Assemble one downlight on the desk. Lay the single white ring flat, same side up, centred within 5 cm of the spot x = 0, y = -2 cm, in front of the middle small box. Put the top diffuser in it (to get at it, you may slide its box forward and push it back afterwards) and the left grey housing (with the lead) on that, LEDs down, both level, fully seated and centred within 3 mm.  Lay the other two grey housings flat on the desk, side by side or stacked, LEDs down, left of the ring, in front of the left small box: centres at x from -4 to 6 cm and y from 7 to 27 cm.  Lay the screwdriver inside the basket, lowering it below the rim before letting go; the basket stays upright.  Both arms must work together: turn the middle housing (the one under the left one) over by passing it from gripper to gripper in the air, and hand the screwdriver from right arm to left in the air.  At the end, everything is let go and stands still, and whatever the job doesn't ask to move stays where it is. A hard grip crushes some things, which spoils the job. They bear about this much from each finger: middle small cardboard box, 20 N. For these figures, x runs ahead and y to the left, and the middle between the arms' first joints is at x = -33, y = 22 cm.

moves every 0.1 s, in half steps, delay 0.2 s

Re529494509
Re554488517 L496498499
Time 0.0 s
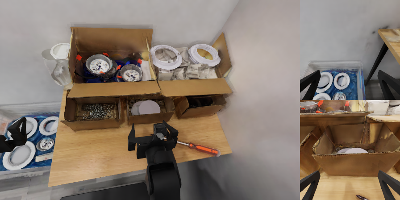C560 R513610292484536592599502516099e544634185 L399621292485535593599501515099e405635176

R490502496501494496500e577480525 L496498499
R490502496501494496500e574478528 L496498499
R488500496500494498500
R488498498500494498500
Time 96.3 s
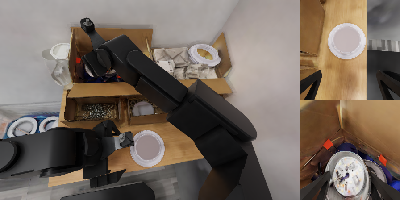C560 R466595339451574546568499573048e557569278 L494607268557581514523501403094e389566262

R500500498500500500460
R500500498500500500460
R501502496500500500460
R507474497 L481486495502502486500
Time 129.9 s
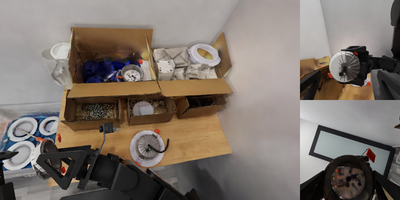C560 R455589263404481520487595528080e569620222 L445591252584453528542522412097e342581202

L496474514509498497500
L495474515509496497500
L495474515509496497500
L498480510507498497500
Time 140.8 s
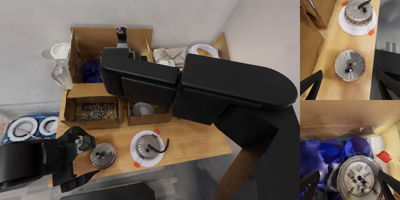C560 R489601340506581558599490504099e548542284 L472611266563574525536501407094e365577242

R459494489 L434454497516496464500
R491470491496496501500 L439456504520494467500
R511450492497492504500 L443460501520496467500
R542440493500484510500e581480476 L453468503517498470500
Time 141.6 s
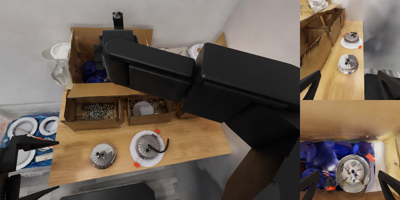C560 R493589339492583555599498516100e556538281 L456601259590531530531500405098e343575212

R480508483498492500500 L455480517519496471500
R484508485 L452482519517496470500
R486508488 L452480519519496469500e494512465
R486508488 L454482519519496469500e497516467
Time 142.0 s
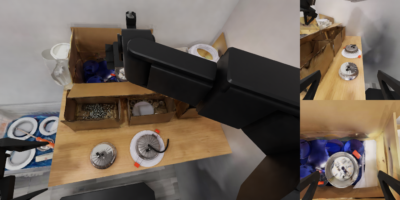C560 R495589338491583554599499517100e562538278 L451597258596503529529502404098e342576206

R487506490 L454482519519494469500
R491504494 L457480517519496471500
R494502497 L463480514517498472500
L467482517516496478500
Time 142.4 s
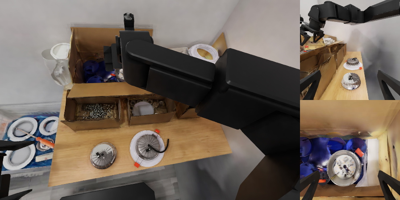C560 R493590337490584554598500519100e562538278 L444594258593476527529505404098e341579201

L475482516515496482500
L484484514510496489500
L486486514510496489500
L482480511512498486500
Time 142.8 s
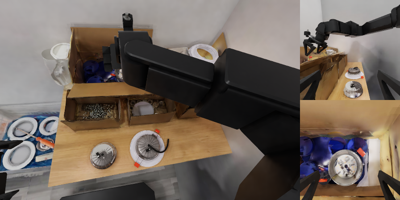C560 R493590337490584554598500519100e562538278 L440593258589462525530507405098e342581200

L480482513512498486500
L478482513513496484500
L484486512510496489500
L492490513507496497500
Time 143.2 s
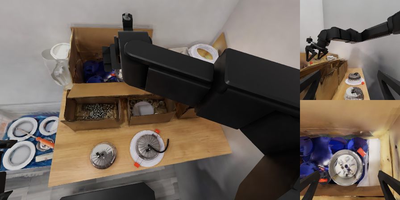C560 R493590336490584554598500519100e562538278 L438591257584450522529508405098e343583201

L492486513506496501500
L492486511506496501500
L492484511506496499500
L492484511508496499500
L495490507
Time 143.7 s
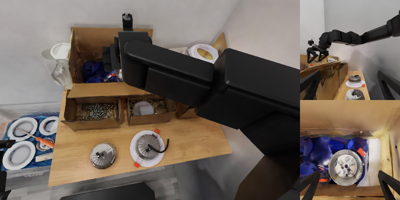C560 R493590336490584554598500519100e562538278 L437591258583449522530509405098e343584200

L497496506
L499498504
hold
hold
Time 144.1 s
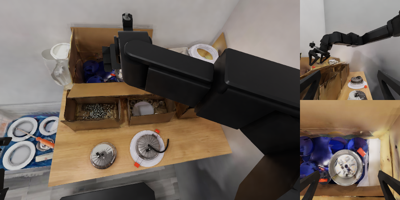C560 R493590336490584554598500519100e561539279 L437590259583449521531511405098e343584200

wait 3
R492518509
R485530516
R487532516
R501524520
R508518524504506501500
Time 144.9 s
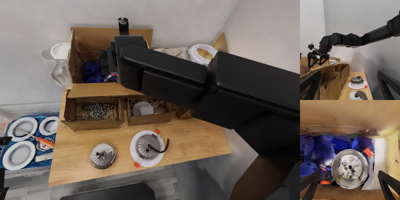C560 R489595336489585552598500521100e559541280 L437590259583449521531511405098e343584200

R509522520502506500500
R506518513
R506508515
R508506515
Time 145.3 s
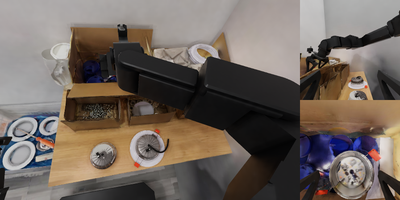C560 R489599338489585552598500521100e558544280 L437590259583449521531511405098e343584200

R508510513
R508512511
R506508513
R508502513
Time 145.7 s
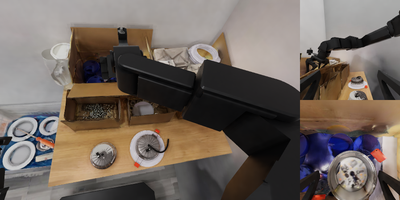C560 R489602338489584553598500520100e558546281 L437590259583449521531511405098e343584200

R508498513
R508494513
R508494513
R508494513
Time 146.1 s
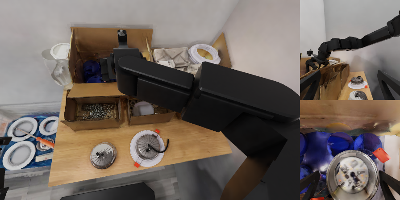C560 R489603338489584552598500520100e557547281 L437590259583449521531511406098e343584200

R507496509
R503498507
R501498504
hold
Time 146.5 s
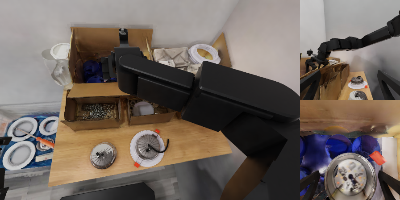C560 R490602339490584553598500519100e557547281 L437590259583449521531511406098e343584200

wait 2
R500502500
R500504500
R500506500
R500506498
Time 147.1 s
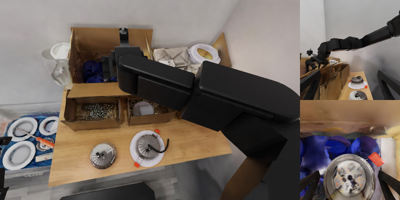C560 R490602340490584554598500519100e558547281 L437590259583449521531511406098e343584200

R500504498500500500460
R500502498500500500460
R500504498500500500460
R500504498500500500460
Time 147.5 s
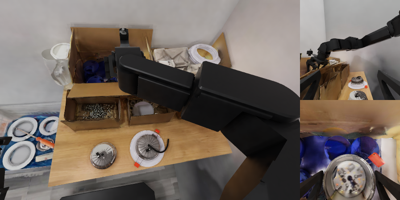C560 R490602340490584554598500519082e558547281 L437590259583449521531511406098e343584200

R498504498498498500460
R498504498498498500460
R494474497 L487502478509494506500
R488444496 L477506456520486511500
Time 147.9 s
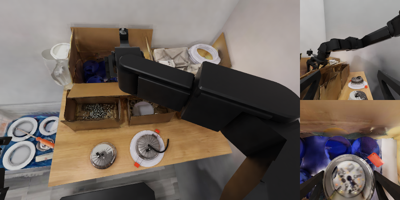C560 R489602340489583554598500519082e557546281 L437590259583449521531511406098e343583199

R478418497505498505490 L478506458511492508500
R472402500511494510490 L492502474
R470410487511488520490 L503494494
R474412484514486529490 L505494495
